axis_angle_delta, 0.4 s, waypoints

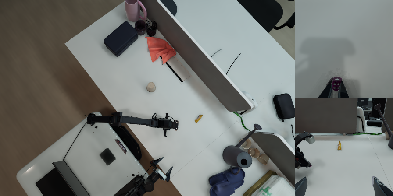R 246 -288 156, 100 9 -4, 9 -100 -4, 88. L 444 -121 31, 40 -42 -81, -71 -70 1, 10. Camera 313 4 1383, 9 11 -99, 77 -64 0

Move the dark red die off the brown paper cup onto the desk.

right position: 0.0 0.0 0.0
left position: 0.0 -0.4 -1.0; rotation: -0.53 -0.23 0.82 0.6; gripper: 0.4
